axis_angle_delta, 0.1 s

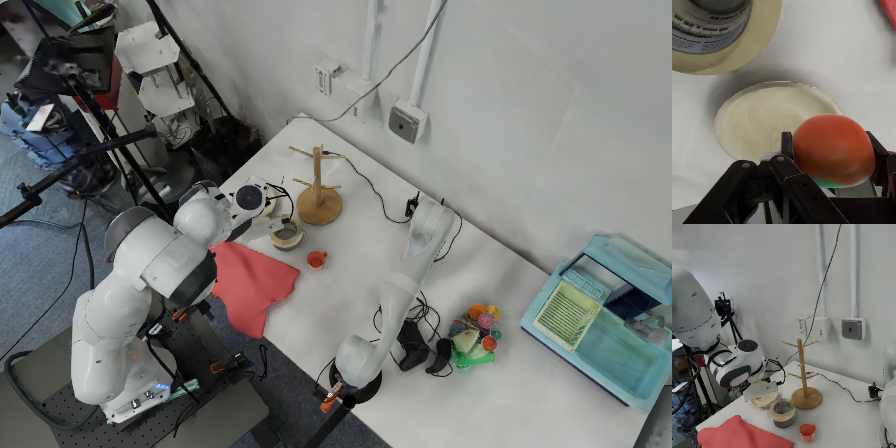R 509 240 121, 10 41 -91, -97 26 1, 52. Camera 256 -511 1484, 29 35 -89, 77 -64 1

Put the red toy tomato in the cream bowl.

position: 4.8 6.2 -2.8; rotation: -0.95 -0.16 0.27 0.7; gripper: 1.1
